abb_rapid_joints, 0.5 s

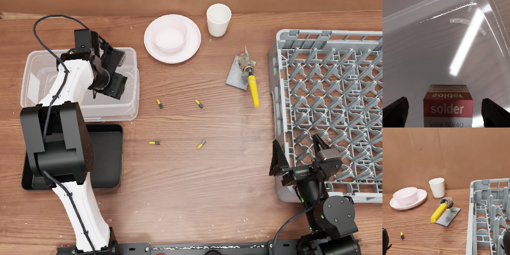R joints 16 1 1 -4 7 9, 242 -201 207, 99 16 -4, 15 -98 -14, 93. L joints 4 127 94 -42 6 25, 481 272 41, 26 -9 -96, -36 -93 -1, 63. Camera 33 42 910, 34 0 -94, -2 -100 0
T_ROB_R: MoveAbsJ [16.3,1.2,1.2,-3.6,6.8,9.5], vmax, fine, tool0;
T_ROB_R: g_MoveTo 93.3;
T_ROB_L: MoveAbsJ [4.5,127.0,94.0,-42.0,5.5,25.1], vmax, fine, tool0;
T_ROB_L: g_MoveTo 62.7;

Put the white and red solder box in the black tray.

T_ROB_L: MoveAbsJ [4.6,127.1,92.4,-41.6,5.7,24.7], vmax, fine, tool0;
T_ROB_L: g_MoveTo 62.4;
